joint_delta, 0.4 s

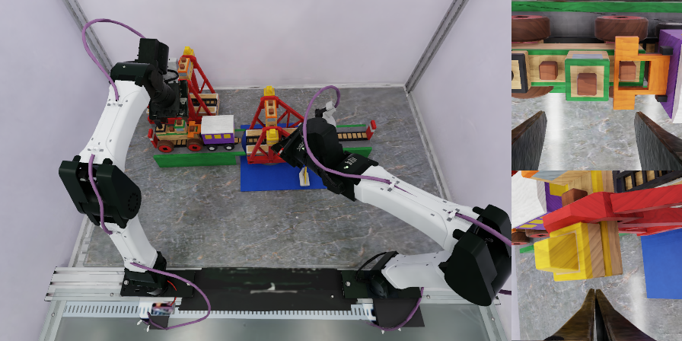R joints 41 78 56 -6 11 64, 322 -27 215, 78 43 -46, -9 -65 -75, 0. L joints -6 107 110 -64 -3 -8, 426 263 215, 49 1 -87, 3 -100 1, 55. Camera -110 4 850, 49 3 -87, 1 -100 -3

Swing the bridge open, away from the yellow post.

R486532524503477488500 L500500500500500500501
